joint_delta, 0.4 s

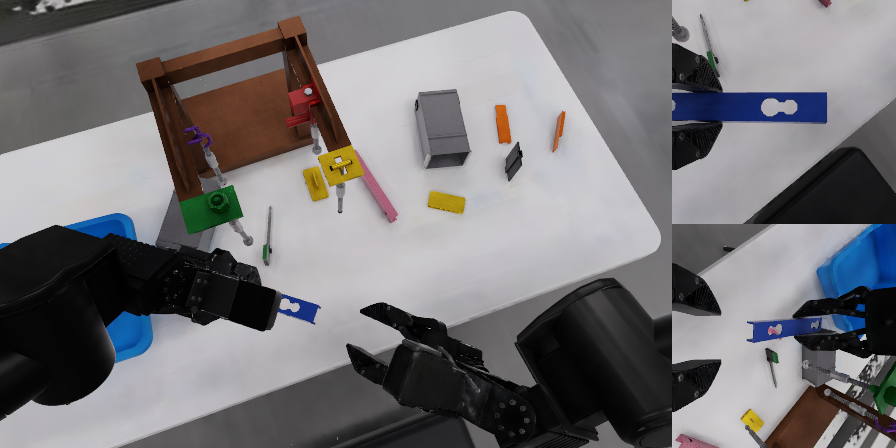R joints -44 -61 83 -148 -70 42 -51, 295 -46 189, 59 42 -69, 72 -66 22, 41. L joints -85 47 -110 -110 9 19 -47, 410 91 133, 2 -30 -95, -80 57 -20, 27. Camera 227 17 817, 33 -11 -94, -32 -95 0

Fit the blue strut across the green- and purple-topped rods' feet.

R500500500500500500500501 L507468503495497492504473
